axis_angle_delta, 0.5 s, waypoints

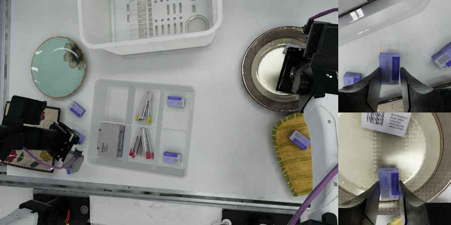R 390 -375 40, 31 -7 -95, -19 -98 1, 28. L 230 237 39, -18 -33 -93, -89 46 1, 27. Camera 298 -197 707, 2 20 -98, 1 -98 -20

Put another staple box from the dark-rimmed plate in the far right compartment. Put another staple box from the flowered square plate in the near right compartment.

right position: -3.1 12.0 9.0; rotation: 0.03 -0.05 1.00 35.9; gripper: 1.7
left position: 0.1 -8.0 10.0; rotation: 0.00 -0.09 1.00 6.7; gripper: 1.7
